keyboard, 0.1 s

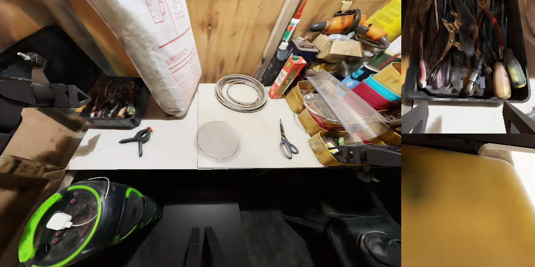R 596 459 192, -19 84 51, -97 -10 -20, 52. L -439 294 314, -2 74 67, 100 0 3, 67. Base. Camera 512, 2 86 51, 100 -2 0

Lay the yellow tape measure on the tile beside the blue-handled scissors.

-
